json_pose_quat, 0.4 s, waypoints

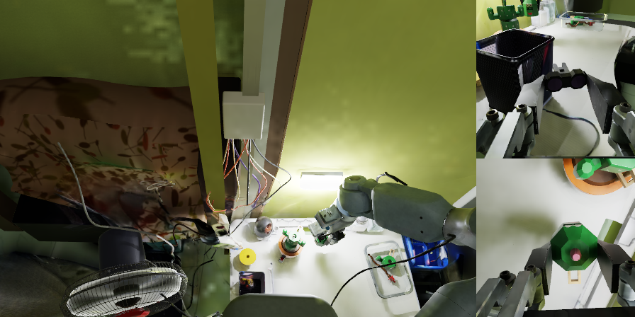R 412 -210 96, -6 12 -99, 90 44 0, 39. L 174 45 88, 49 -85 -18, -86 -50 1, 38. Camera 15 54 1300, 49 1 -87, 2 -100 0
{"right": {"position": [0.412, -0.210, 0.096], "rotation": [0.057, -0.526, -0.848, -0.034], "gripper": 0.039}, "left": {"position": [0.174, 0.045, 0.088], "rotation": [0.321, 0.668, -0.381, 0.553], "gripper": 0.038}}

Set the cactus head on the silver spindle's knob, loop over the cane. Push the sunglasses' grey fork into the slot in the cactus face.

{"right": {"position": [0.388, -0.171, 0.165], "rotation": [0.062, -0.393, -0.917, -0.028], "gripper": 0.000}, "left": {"position": [0.195, 0.029, 0.155], "rotation": [0.309, 0.671, -0.367, 0.565], "gripper": 0.000}}
